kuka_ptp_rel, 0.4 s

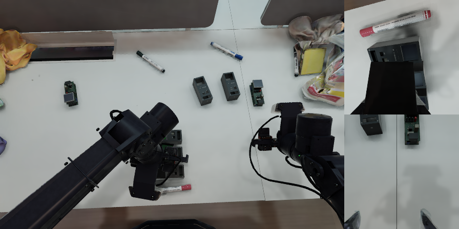R joints 1 74 56 -35 -1 0, 344 -300 141, 57 1 -82, 1 -100 0, 56. L joints -43 109 105 -79 8 148, 266 24 147, -6 -19 -98, 19 96 -20, 39. Camera 158 -3 756, 38 -2 -93, -3 -100 1

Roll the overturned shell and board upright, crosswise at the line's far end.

R: GRIP(57.3)
L: PTP_REL {A1 19.98, A2 -3.91, A3 -5.48, A4 -8.30, A5 14.83, A6 -5.29}
L: GRIP(0.0)
